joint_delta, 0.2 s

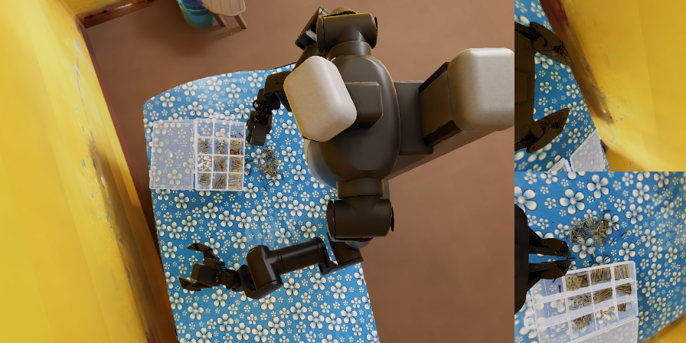R joints 4 -38 49 -134 40 67 55, 245 -92 35, 18 31 -94, 97 -21 12, 5. L joints 6 8 19 -116 -13 46 -42, 495 337 128, 79 -21 -57, -28 -96 -2, 92. Camera 237 271 1433, 0 -18 -98, -100 3 0

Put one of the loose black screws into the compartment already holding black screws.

R500475502451514527523495
